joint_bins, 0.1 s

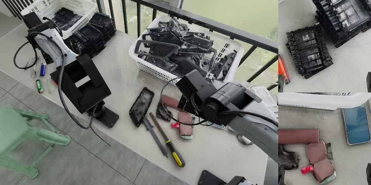R joints 67 85 77 -71 26 58, 183 -69 182, 48 -1 -88, 9 -99 6, 98. L joints 72 62 54 -53 11 14, 110 549 162, 32 40 -86, 81 -58 4, 98. Camera -114 2 695, 39 26 -88, 54 -84 -1

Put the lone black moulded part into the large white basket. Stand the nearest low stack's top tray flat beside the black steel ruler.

135 137 133 130 130 134 255 130 129 118 142 125 121 255
